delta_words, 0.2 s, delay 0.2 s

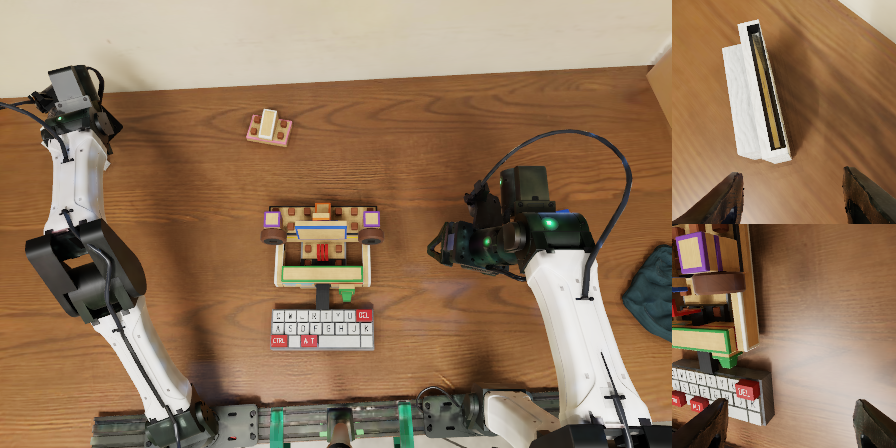R 180 729 223, -41 89 19, 90 43 -8, 59. L -512 767 484, -56 73 39, 61 4 79, 50. Camera 911, -1 94 35, 100 1 0

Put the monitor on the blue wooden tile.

R right 0 tipaway 0 open 1 L left 16 down 15 tipaway 2 ccw 10 open 1
